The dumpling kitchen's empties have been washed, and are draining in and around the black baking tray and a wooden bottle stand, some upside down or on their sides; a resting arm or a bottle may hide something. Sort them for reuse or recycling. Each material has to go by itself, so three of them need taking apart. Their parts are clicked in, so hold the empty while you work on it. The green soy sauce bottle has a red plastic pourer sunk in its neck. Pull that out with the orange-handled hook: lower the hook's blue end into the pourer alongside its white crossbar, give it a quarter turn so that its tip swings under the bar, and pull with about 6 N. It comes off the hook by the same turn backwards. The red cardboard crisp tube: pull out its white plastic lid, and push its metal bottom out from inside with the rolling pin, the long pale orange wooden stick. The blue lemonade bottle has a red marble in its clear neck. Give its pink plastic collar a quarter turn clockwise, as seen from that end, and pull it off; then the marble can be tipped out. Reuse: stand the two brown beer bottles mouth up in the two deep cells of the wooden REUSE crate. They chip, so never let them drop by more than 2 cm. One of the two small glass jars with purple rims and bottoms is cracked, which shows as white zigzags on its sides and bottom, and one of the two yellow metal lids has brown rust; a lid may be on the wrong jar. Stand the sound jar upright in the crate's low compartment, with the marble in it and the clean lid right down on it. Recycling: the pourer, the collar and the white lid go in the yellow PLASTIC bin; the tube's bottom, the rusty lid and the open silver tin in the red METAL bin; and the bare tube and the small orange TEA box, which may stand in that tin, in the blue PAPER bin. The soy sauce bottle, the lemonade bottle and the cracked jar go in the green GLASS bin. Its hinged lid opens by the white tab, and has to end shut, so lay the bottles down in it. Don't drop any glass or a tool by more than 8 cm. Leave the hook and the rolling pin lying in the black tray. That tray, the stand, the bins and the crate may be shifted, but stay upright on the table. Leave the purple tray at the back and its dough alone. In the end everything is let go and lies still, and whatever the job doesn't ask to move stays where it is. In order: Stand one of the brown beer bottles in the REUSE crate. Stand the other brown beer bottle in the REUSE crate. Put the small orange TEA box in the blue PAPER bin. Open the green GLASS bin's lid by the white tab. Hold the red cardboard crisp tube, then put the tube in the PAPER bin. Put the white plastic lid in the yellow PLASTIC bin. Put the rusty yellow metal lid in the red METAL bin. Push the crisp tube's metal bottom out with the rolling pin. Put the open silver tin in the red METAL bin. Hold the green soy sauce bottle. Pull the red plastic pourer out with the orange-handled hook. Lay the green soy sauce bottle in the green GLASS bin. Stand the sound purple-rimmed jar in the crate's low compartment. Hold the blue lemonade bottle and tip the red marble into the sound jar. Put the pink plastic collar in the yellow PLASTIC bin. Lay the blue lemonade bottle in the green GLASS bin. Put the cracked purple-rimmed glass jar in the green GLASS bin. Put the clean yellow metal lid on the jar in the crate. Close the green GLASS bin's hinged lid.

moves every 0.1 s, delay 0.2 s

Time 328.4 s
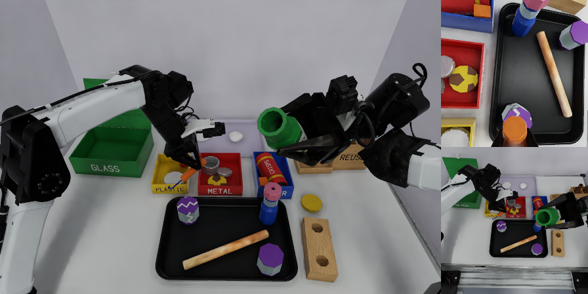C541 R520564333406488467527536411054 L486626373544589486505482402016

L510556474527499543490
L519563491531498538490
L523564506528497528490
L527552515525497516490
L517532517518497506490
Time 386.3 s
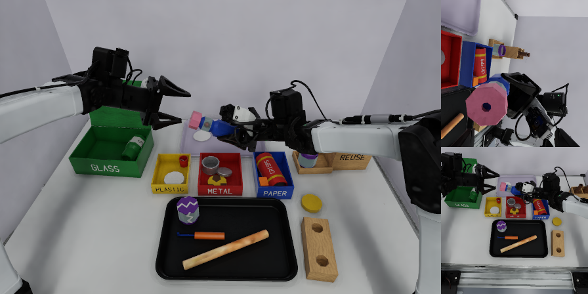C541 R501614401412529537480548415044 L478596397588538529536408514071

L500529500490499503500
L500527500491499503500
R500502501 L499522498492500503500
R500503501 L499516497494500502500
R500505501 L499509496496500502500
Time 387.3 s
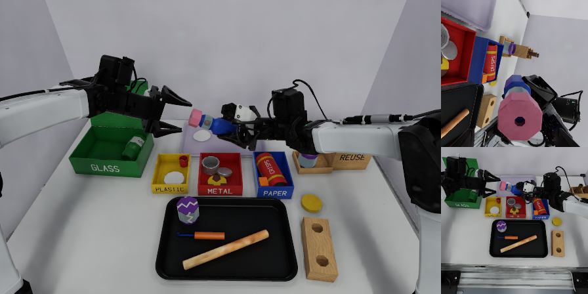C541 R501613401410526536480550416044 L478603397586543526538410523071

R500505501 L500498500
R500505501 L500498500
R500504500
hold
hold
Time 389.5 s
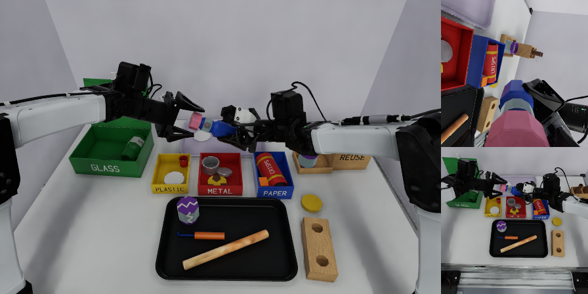C541 R501615401411528536481549415044 L485608399587544524539411522071

R499498501
R499497501
R499497501
R499497500 L498507497498501500500
R499497500 L497512495496502499500
R499498500 L498508497498501499460
R500498500 L500504499499500500460
L501504499501501500460
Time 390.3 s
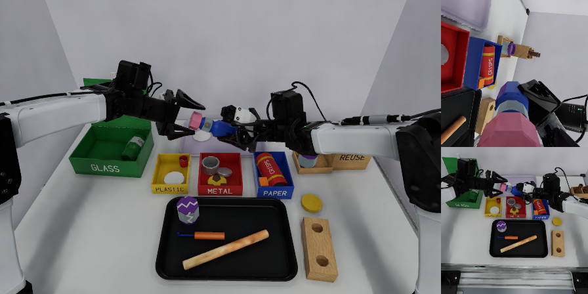C541 R501615401411527536481549415044 L486607400587542525538410521064

L501502499502502500460
L499501498511506499460
L497500496520510499460
L498498495534516499490
L499496492544520499490
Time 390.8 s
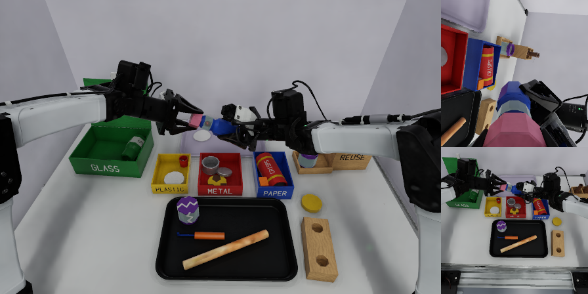C541 R501614402411527537480550416044 L486607400587542525538409517043

L498497492551523499490
R499498499 L497498491555524499490
R499497499 L496499489557525499490
R499497499 L495500488557525499490
R499498500 L495502489555524500490
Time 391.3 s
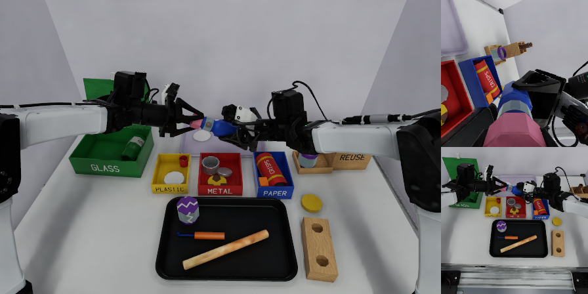C541 R501615402411528537480548415044 L486608401593529523536413466043

L495506489552524500490
L496505491549522500490
R501502501 L496502492547521499490
R501502501 L494504492540519500490
R501502501 L493506492533518500490
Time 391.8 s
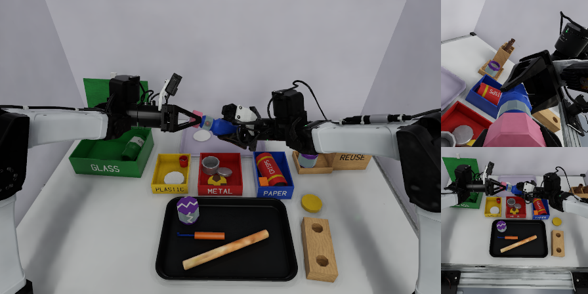C541 R501614401410527536481549415044 L486607401597517514521452415043

R502502502 L491505493527515501490
R502502502 L489505494522513501490
R502501501 L489504496513509501490
R501502500 L488503498508507501490
L487503499498501500490
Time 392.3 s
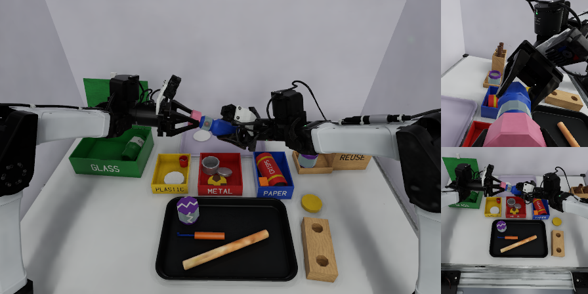C541 R500614401411527536481551416044 L485607401599514504506486401043

R501501499497500501490 L485503499489496500490
R501502499497499501490 L483503497486495500490
R501502499 L481503496484494501490
L481498494495499501490
L481493493506504500490
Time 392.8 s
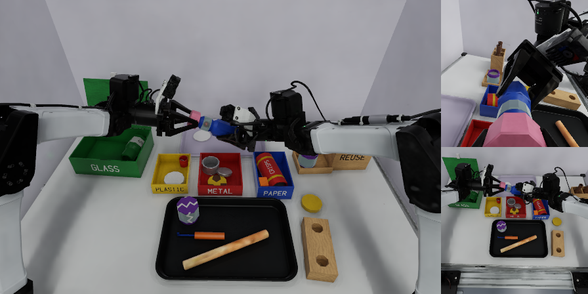C541 R500614401411527536480549415044 L484607401599515503506482402043

L482494495509505500490
L482494496508504500490
R501500502 L482496497496499501490
R501500502 L481499498486495502490
R501500502 L479498497484494502490
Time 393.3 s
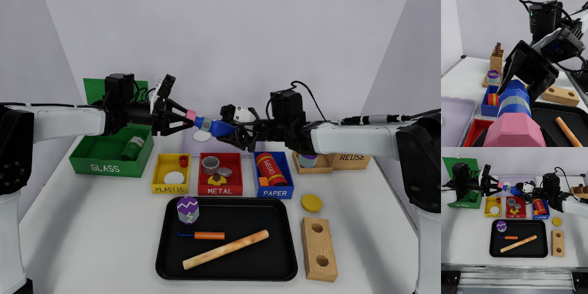C541 R500614401410527535481548414044 L482606400599514502503488401043

L477498495484494502490
L483497496492497501490
R496502496 L489495497499499501490
R496503496 L493496497
R497503497 L493496496
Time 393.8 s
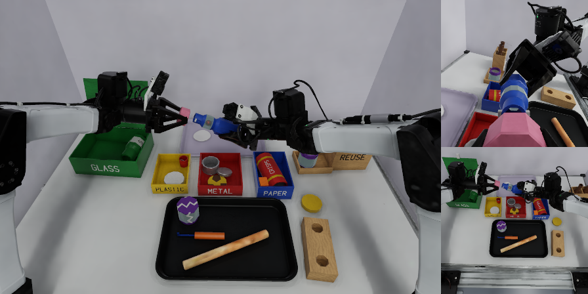C541 R501614402411526537480549415044 L478605401599514505507480402043

R498503498 L493495496
R499503498 L493495496
R499503498 L493495497
R499502498 L493495497
R499502498 L494494496
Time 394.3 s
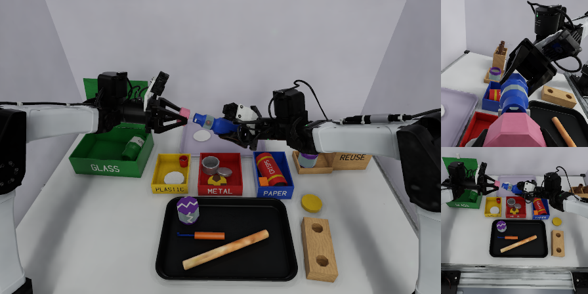C541 R501614402411526537480550416044 L477606401599515504507480402043

R499501499 L495493496
L498494496
L499497497
L500502498
L501505499
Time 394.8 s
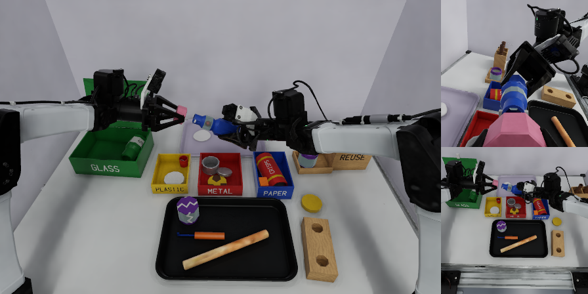C541 R501614402411526537480550415044 L476603401599515505508481402043

L500504500
L500504500
L501504500
L500504500
L500504500
L500504500
L500504500
L500504500
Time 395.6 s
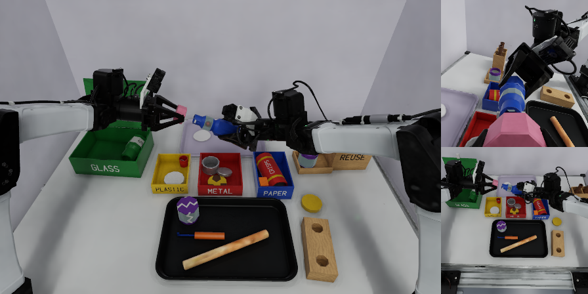C541 R501614402411527536480549415044 L476603400599515505508481402043

L500504500
L501503500
L501502501
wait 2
R507498505497506502490 L494503502497498501490
R514496511495511503490 L488504504494496503490
R532503518490520505490 L485516510486486509490
R548506522486527508490 L483527516479477515490
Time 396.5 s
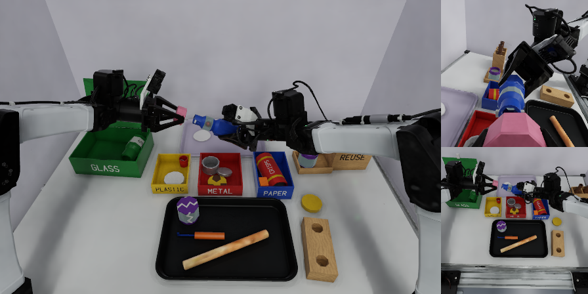C541 R502615402411527537479549415044 L475604400599515505508480402043

R570509523483537512490 L482540520475468522490
R586503525484545516490 L479548521473463526490
R593496520488549519490 L476554522473460529490
R594492515491550520490 L473559524474459531490
R594493509494548519490 L472563522474459533490
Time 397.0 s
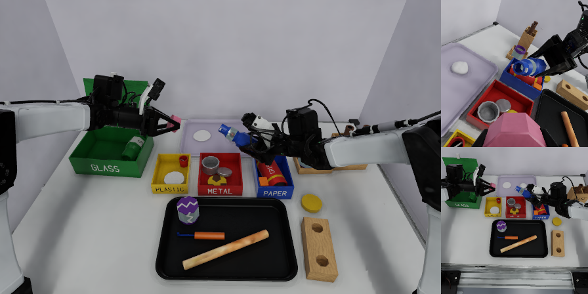C541 R521630406428538558449527419044 L469617407590537525539462416043

R596496505495545517490 L471564523474459534490
R596499499496541514490 L471564522475459535490
R594502495496537512490 L471564516474459535490
R583501492498530510490 L473555507476460535490
R571501491499525509490 L476545502479461535490
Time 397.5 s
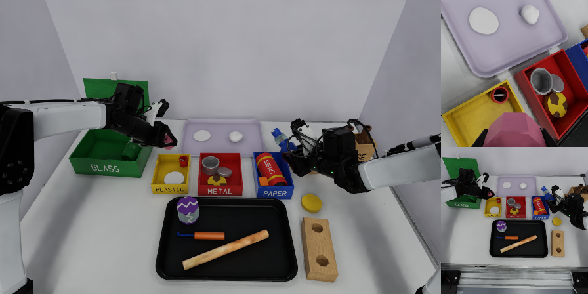C541 R556639405462544581411508454044 L461640413553576538583464456043

R549506494502517506490 L484531499485466531490
R531511497504511505490 L491521498490471527490
R515512500504506503490 L496523498495480519490
R508514502503504502490 L499527501499487512490
R505511502502502501490 L497528501501493508490
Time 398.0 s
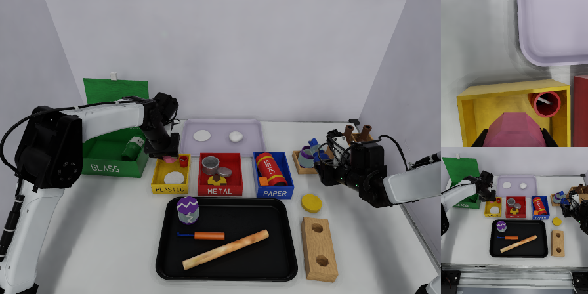C541 R578646401481549585403501477044 L460655414512594531599489495043

R504505501502501501490 L497525502502496505490
R504499502503501501490 L495519501501498504490
R504496502503501501490 L494514499500499504490
R504497502503501501490 L495508500500499503490
R505498502503502501490 L496505501501499503490
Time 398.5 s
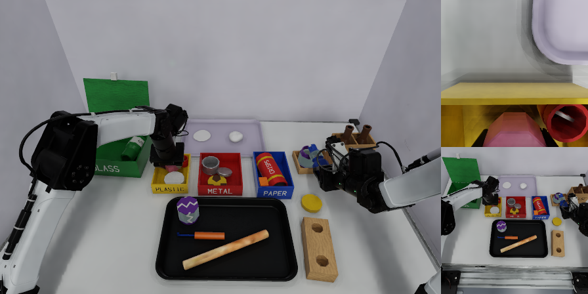C541 R578650400481549585403501477044 L461664413504596528600495501043

R505498502502502501490 L496504501501499503490
R504498502502502501490 L496504502501499503490
R504499501 L496503502501499503490
R503499501 L496503502501499503490
R501500500 L496503502501499503490
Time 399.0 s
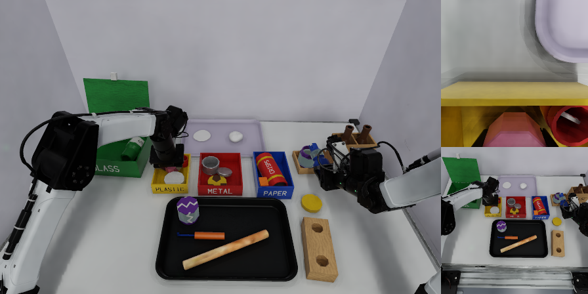C541 R578650401481548586402501478044 L460665412504596528600496501043

L497503502
L498502501
L499501501
hold
hold
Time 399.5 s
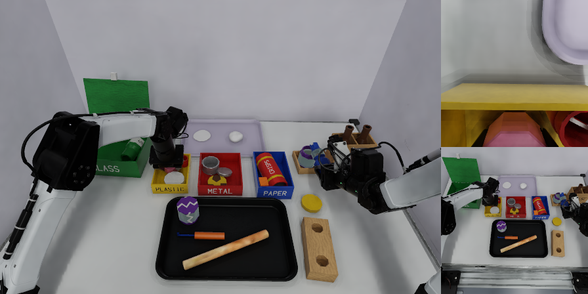C541 R579649401481547586402501479044 L459665412501596528600498501043

hold
hold
R500500501502500500490 L501500500500500499514
R501499503504500501490 L501500500500500499506
R501504501503500500490 L501500500500500500506
R502508500501500500490 L500500499
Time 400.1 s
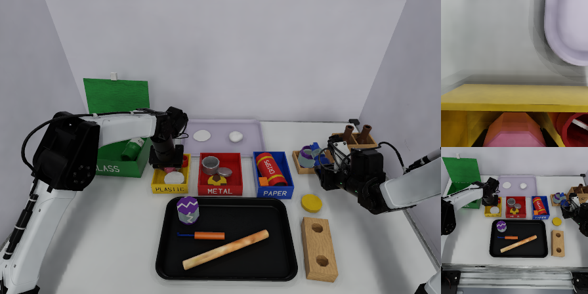C541 R579650401481547586402501479044 L459665413501596529600499502047

R502504500498500499490 L498493494498500501500
R502499501495500499490 L497486489497500501500
R502499497489500498490 L496472485
R503500493484500497490 L496459481
R503493491480500496490 L491444470499503501500
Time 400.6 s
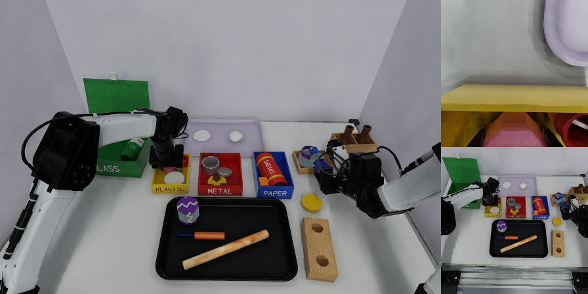C541 R579654400482550585402500479044 L459665413501596529600499502049

R504493486475500495490 L488429463503506500500
R504490485473500495490 L480423444502511499500
R504489484472500495490 L475425430499516499500
R503490482471500494490 L469430422495521500500
R504491481471499494490 L467436419491524501500
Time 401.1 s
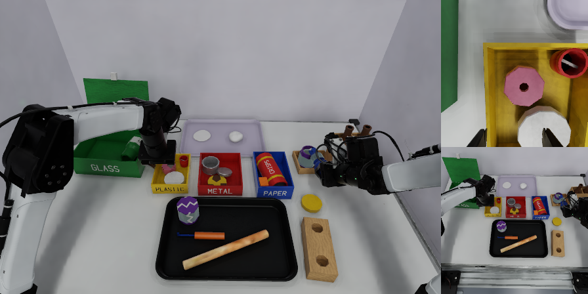C541 R579651399484566573402500479044 L454650401501596527600500499049

R504490481471499494490 L467439420490528502500
R503491482471499494490 L468441420491530502500
R503494482470499494490 L468447424493528502500
R503495481469499494490 L467453428495526502500
R503493483472499495490 L470465438496521501500
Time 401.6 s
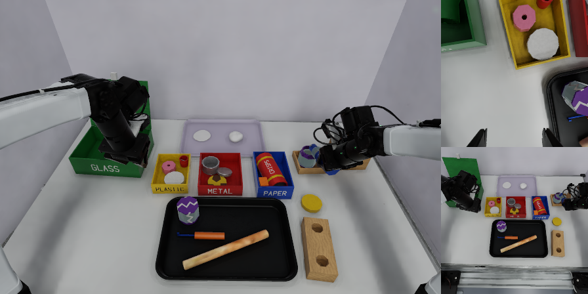C541 R579643400488583554402500479044 L444624377507597525596500473049

R502491486474499495490 L474475446497517501500
R502492487479499496490 L481487459497512501500
R502492489482499496490 L487494469497508500500
R503494488486499497490 L493499482497505500500
R502494490488499498490 L497502491498502500500
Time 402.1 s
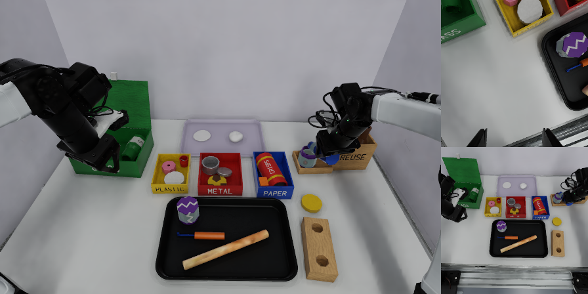C541 R578639404491593536402499479044 L435610360512596525589501455049

R502499489491499498490 L498502493
R502504488493499498490 L498502493
R503505487494499499490 L498501493
R502504487494499499490 L498500494
R502504487494499499490 L498500494
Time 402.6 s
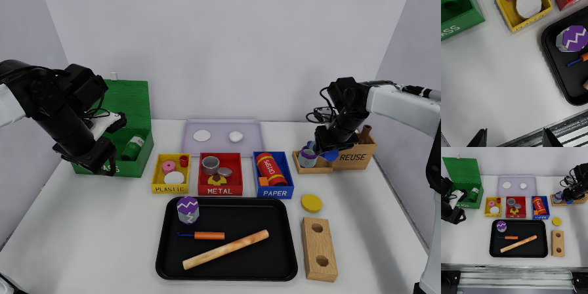C541 R578638405492595531402499479044 L435610358512596524588501453049

R503504487494499499490 L499500494
R503504487494499499490 L499500494
R503504487494499499490 L499498495
R503504487494499499490 L499498496
R503503489495500499490 L499499498
R502502491496500499490
